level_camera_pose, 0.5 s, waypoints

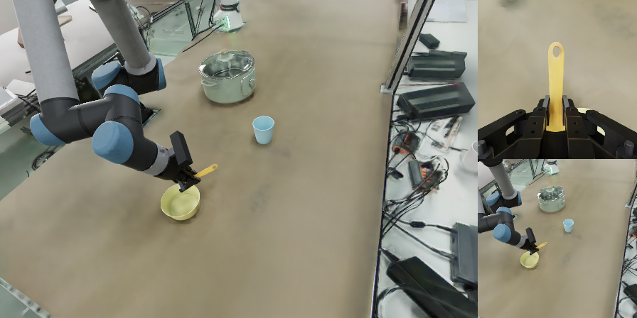R -196 563 427, 32 89 32, 35 20 -92, 14. Camera 650, -8 75 65, 99 11 0
R451641357532589532535520408014

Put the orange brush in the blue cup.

R473627379491589545471540413000
